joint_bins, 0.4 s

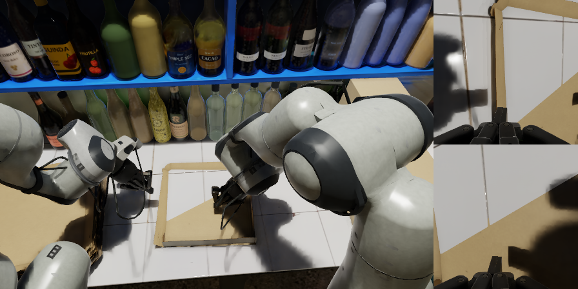R joints 30 16 -2 -145 82 151 -48, 382 -29 41, -2 53 -85, -1 -85 -53, 0. L joints 75 16 -78 -153 -29 154 23, 415 197 91, 1 -46 -89, 2 -89 46, 0. Camera -110 -21 962, 64 -1 -77, -2 -100 0

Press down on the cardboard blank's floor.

128 127 129 127 130 129 126 1 125 127 129 128 127 129 127 0
